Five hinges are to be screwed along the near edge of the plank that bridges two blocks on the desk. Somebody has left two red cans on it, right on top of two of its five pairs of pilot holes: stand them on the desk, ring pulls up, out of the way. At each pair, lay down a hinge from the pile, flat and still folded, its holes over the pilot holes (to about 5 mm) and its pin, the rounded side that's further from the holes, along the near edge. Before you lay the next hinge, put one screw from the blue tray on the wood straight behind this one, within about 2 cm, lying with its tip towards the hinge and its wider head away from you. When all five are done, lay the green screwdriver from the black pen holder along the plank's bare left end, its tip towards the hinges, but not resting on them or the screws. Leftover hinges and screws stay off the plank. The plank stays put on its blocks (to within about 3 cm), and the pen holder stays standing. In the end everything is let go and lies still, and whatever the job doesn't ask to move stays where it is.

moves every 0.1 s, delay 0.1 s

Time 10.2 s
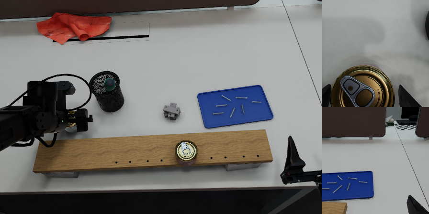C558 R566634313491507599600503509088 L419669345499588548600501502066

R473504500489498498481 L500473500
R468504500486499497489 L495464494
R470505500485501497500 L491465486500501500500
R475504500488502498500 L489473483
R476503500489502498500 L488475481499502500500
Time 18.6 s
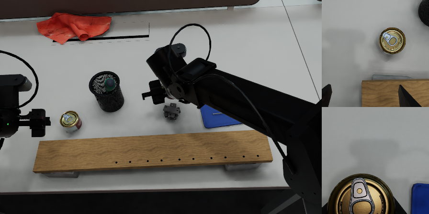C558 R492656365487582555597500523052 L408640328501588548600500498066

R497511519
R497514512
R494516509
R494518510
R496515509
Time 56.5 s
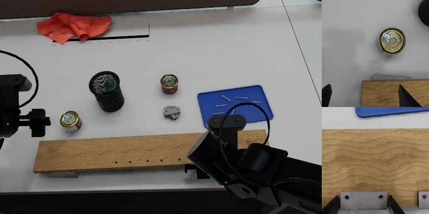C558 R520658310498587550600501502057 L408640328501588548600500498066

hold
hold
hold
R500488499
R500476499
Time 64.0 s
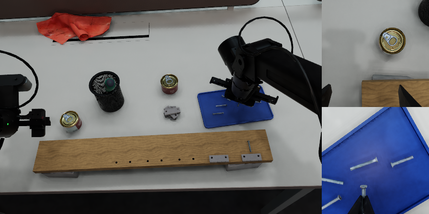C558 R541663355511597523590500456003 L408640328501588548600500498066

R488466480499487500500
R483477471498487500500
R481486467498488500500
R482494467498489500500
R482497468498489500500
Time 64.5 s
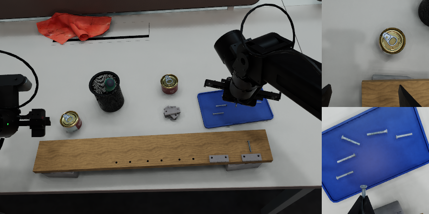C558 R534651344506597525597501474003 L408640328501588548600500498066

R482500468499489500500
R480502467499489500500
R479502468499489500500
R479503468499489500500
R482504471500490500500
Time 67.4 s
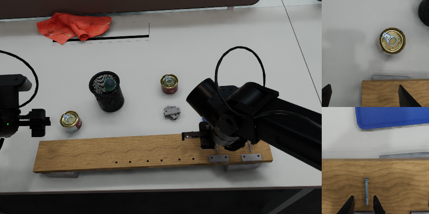C558 R519652319498597526600501503020 L408640328501588548600500498066

R501498498
R501498499
R500498500
R500498500
hold
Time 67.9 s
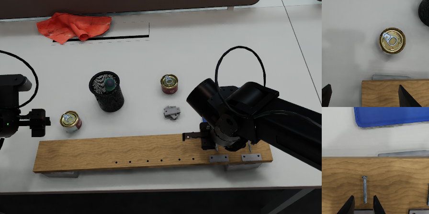C558 R520652319499597525600500503020 L408640328501588548600500498066

hold
hold
hold
R493496509502499500538
R486493517504497500538
R479498525506496500525
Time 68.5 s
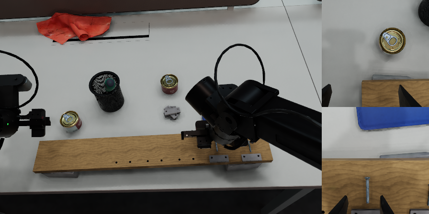C558 R517650321498596527600501504052 L408640328501588548600500498066

R476505528506496500506
R482506523505497500500
R481506524506497500500
R478507527507496500500
R475509529507495501500
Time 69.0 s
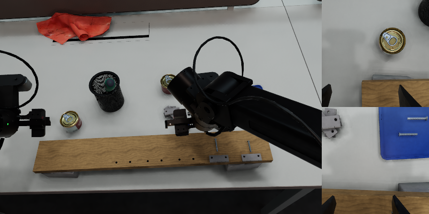C558 R508653332496594535600500509057 L408640328501588548600500498066

R476510529507495501500
R478509528507496501500
R480508525507497500500
R483506520506497500500
R487506516505498500500
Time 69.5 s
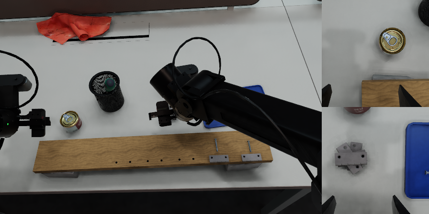C558 R498657343493590543599500515057 L408640328501588548600500498066

R490507513504498501500
R492507511503498501500
R493506510503498501500
R494505508
R494504508
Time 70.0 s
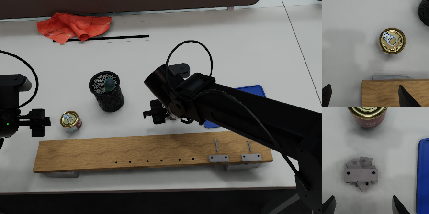C558 R495660347492588546598500518057 L408640328501588548600500498066

R494504508502499500500
R494505508503499500500
R496504506
R497502504
R499501503
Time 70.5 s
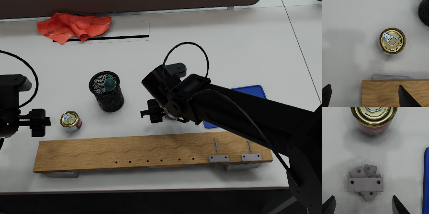C558 R493661349491587548598500518057 L408640328501588548600500498066

R499501502
R499501502
R499501502
hold
hold
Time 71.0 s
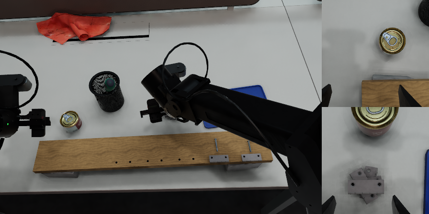C558 R493662349491587548598500519057 L408640328501588548600500498066

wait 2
R500509504
R499517508
R500515506
R501513502
R500513501
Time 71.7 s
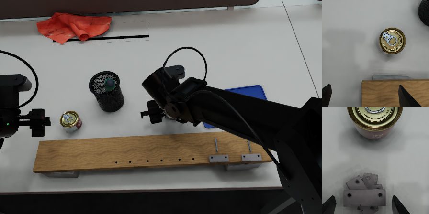C558 R492666351491587549598500519057 L408640328501588548600500498066

R500511500
R501507499499500500495
R501502499499500500495
R501501499499500500493
R501501499499500500493
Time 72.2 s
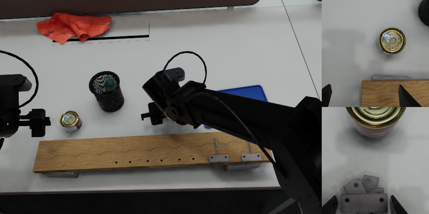C558 R492669352491587549598500518052 L408640328501588548600500498066

R500501499499500500493
R500501499499500500493
R500501499499500500493
R500501499500500500494
R500501499500500500495
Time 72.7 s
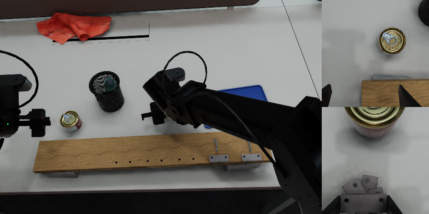C558 R493669351491587548598500518046 L408640328501588548600500498066

R500501499500500500495
R500488499500500500506
R500476499
R500478500
R498484501
R499494500
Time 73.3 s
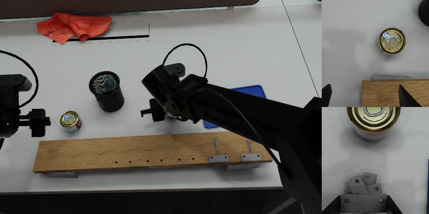C558 R493664351492588548598499519046 L408640328501588548600500498066

R499496500
R499495501
R499495501
R499496501
R499496501
R500497501
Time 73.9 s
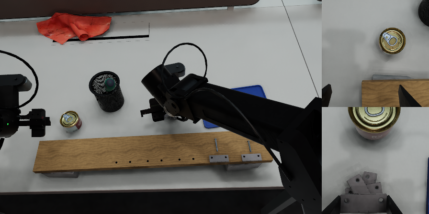C558 R493664351492588548598499519046 L408640328501588548600500498066

R500498501
hold
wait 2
R501486497500502500500
R502474492
R504472479500504500500
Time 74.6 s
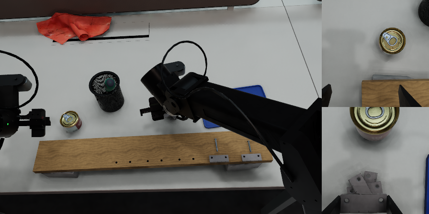C558 R492659350491587548598500518046 L408640328501588548600500498066

R506480469500504500500
R507490467498504499500
R508498466498504499500
R510501464499505499500
R509503461499505499500
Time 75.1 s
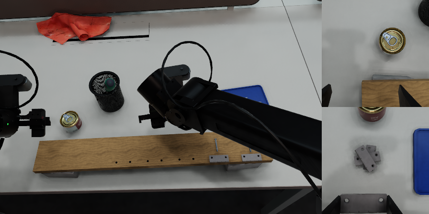C558 R495652335494587549599500513046 L408640328501588548600500498066

R506502472499504500500
R507503472499504500500
R509504468499504499500
R508504466499504499500
R508504472500504499500
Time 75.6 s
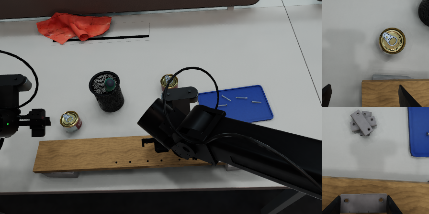C558 R497651320495587549600501509046 L408640328501588548600500498066

R508504478500504499500
R507504482500503498500
R506503485499503498500
R506504487499502498500
R506504490
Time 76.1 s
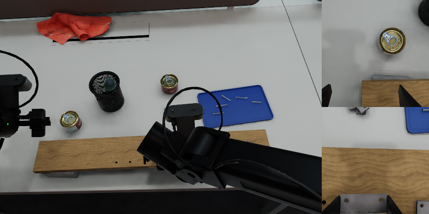C558 R499651312496587549600501506046 L408640328501588548600500498066

R506504491
R506503492500502498500
R505503491
R505504491
R505504494
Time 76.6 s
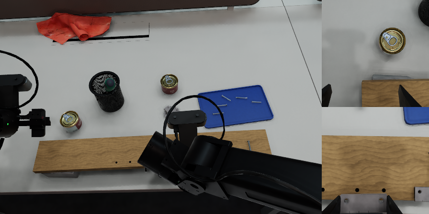C558 R499651308496587550600502505046 L408640328501588548600500498066

R505504498
R505503500
R505503500
R504503500
R504503500
R504503500
R503503500
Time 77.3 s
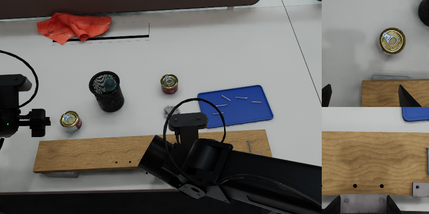C558 R500652308497587550600501504046 L408640328501588548600500498066

R501502500
hold
hold
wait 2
R500506503
R499512507
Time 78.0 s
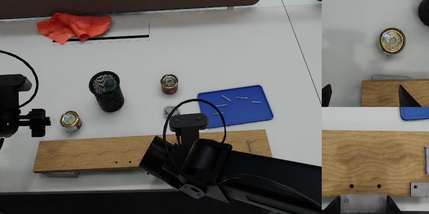C558 R501653308499587549600500504046 L408640328501588548600500498066

R499515506
R498513503
R498507501
R498503501
R498501500500500501514
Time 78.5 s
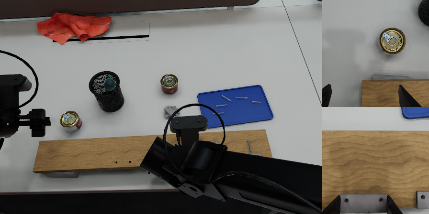C558 R501657310499587550600500503046 L408640328501588548600500498066

R499501500500500501513
R499501500500500500509
hold
hold
hold
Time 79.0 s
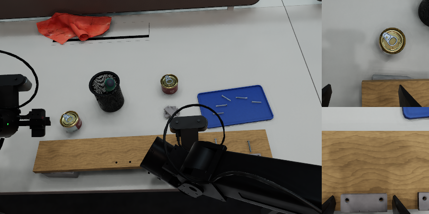C558 R501658310499587550600500503058 L408640328501588548600500498066

R500487500
R500475499
R500480499
R502491498
R503499498
hold
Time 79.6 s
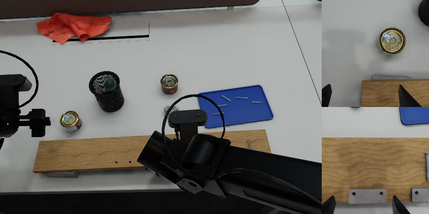C558 R500652310499587550600500503058 L408640328501588548600500498066

hold
hold
R507495509500495500495
R513490518500491500495
R518494527500487500493
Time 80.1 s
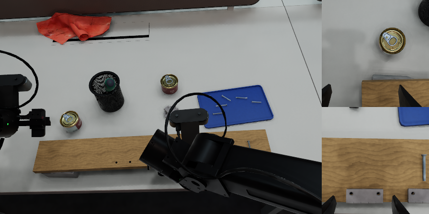C558 R503650313497587550600500506054 L408640328501588548600500498066

R519500530500484500493
R514504524499486500493
R512503524500485501493
R514505526500484501493
R516505529500483501493
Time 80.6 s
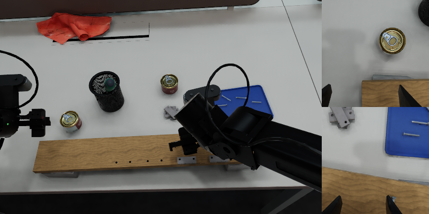C558 R513651325488587547597499525042 L408640328501588548600500498066

R516505531501483501493
R515506530501482501493
R515507530500482500493
R515506530500482501493
R515504531501482501493
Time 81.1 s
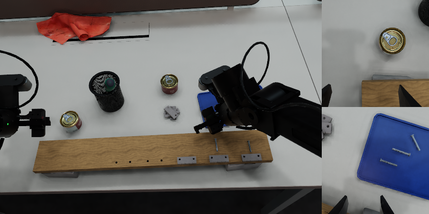C558 R523654340479588543589499546030 L408640328501588548600500498066

R515504530501482502493
R515506530501482502493
R513508528501483502493
R511508523500485501493
R507506516500487502495
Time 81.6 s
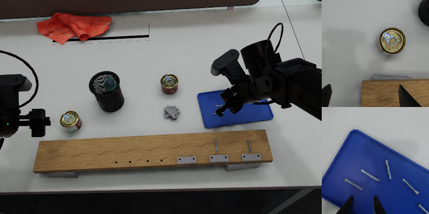C558 R532658354470588538577499564019 L408640328501588548600500498066

R504507511500489502500
R501509508500491502500
R500509506500492502500
R499507505500493503500
R499505506500494503500
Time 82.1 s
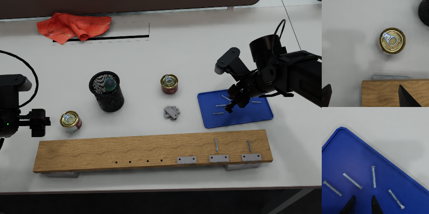C558 R535662358467588534570499572017 L408640328501588548600500498066

R498504505500495503500
R498504504500495503500
R499505504500495503500
R498504503500496503500
R497501501500497502500
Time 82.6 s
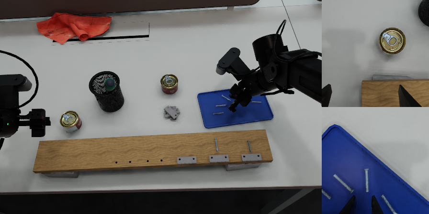C558 R536664360465588532566499575017 L408640328501588548600500498066

R495499501500498503500
R495499501500498503500
R495500500500498503500
R496499500500498503500
R497499500
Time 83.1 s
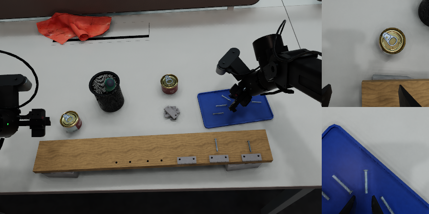C558 R536664360463587531565500576017 L408640328501588548600500498066

hold
hold
hold
hold
hold
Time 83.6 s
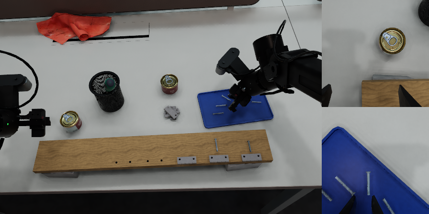C558 R535664360462587531565501576017 L408640328501588548600500498066

R497509505
R494518510500499500500
R494515508
R496512504
R498512503
R498511502
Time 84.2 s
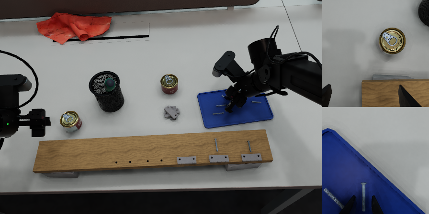C558 R534671363462587532564500577017 L408640328501588548600500498066

R499506499499500500495
R499502499500500500495
R500502498499500499494
R500502498499500499495
R500502498499500499495
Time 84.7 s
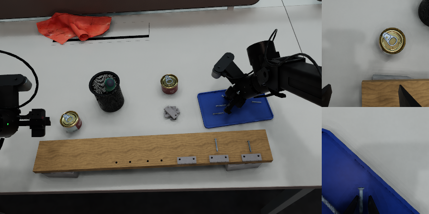C558 R533672363461587531564501577007 L408640328501588548600500498066

R501502498499500499495
R501502499
R501502499
R502502499
R502502499
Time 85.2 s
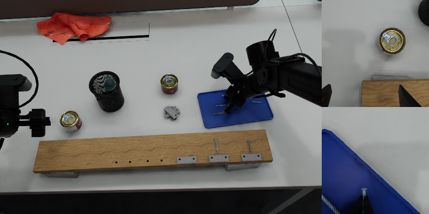C558 R533672363461587531564501577003 L408640328501588548600500498066

R501489499500500499506
R501476498
R500478499
R498483503
R498493502
R498494502
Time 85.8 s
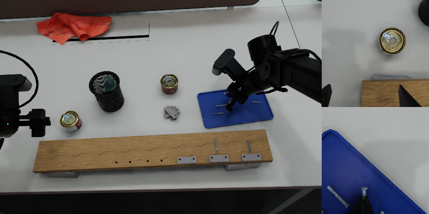C558 R534668362463588530564501577003 L408640328501588548600500498066

R498494502
R498494502
R498494502
R498495502
R498497502
R498498501
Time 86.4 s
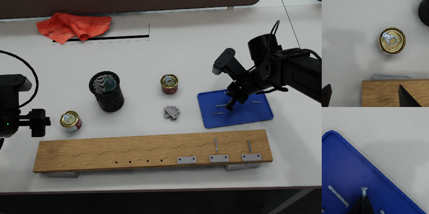C558 R534667363463588530564501577003 L408640328501588548600500498066

R499498501
hold
hold
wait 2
R498488497500505501500
R496476494500510501500
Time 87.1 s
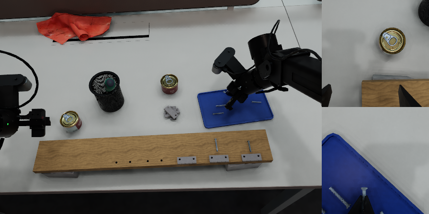C558 R533665363462587532564500577003 L408640328501588548600500498066

R488471483499516500500
R482476473498519499500
R479487467497520499500
R481494468497520500500
R486499474498518500500
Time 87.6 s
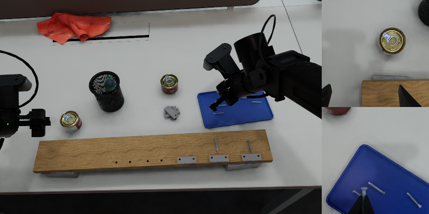C558 R524653351470587539580501560003 L408640328501588548600500498066

R485499476499518499500
R483499474500519499500
R483500475500518499500
R484500475500518500500
R486500474500519499500
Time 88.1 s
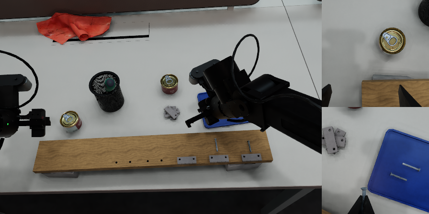C558 R514652339479587545591501541003 L408640328501588548600500498066

R486501474499518499500
R486501474499518499500
R486502473500519498500
R486501475501518498500
R487507476500518498500
